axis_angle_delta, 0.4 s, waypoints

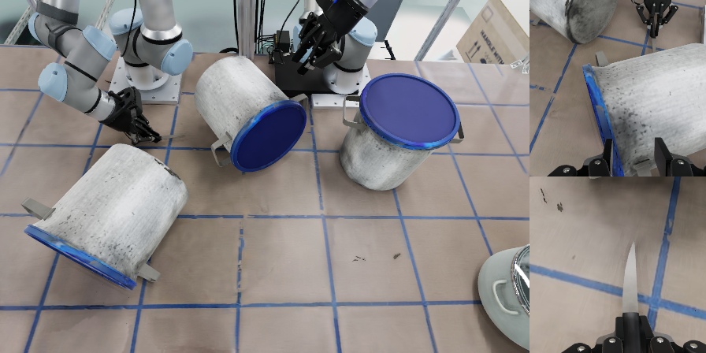R 292 -290 34, -14 50 -86, 97 26 0, 17. L 302 127 340, 11 -52 -85, -97 -25 2, 40. Camera 867 4 795, -49 6 -87, 2 100 6

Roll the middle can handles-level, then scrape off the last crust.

right position: -0.2 0.0 -0.4; gripper: 0.0
left gripper: 4.0
